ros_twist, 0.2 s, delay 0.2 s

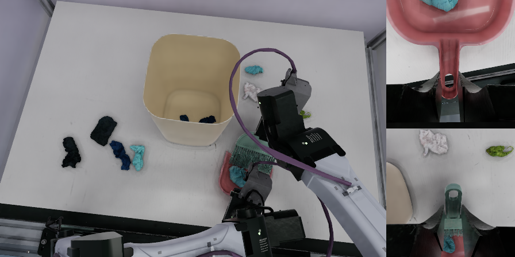R 366 -172 115, 61 -14 -78, -22 -97 0, 24. L 123 -109 46, 30 -7 -95, -25 -97 -1, 26. Camera 153 16 746, 28 2 -96, 11 -99 2

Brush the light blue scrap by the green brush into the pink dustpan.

right_twist: {linear: {x: 0.029, y: -0.012, z: 0.079}, angular: {x: 0.00, y: 0.01, z: 0.01}}
right_gripper: {position: 0.000}
left_twist: {linear: {x: 0.000, y: 0.000, z: 0.000}, angular: {x: 0.00, y: 0.00, z: 0.00}}
left_gripper: {position: 0.000}
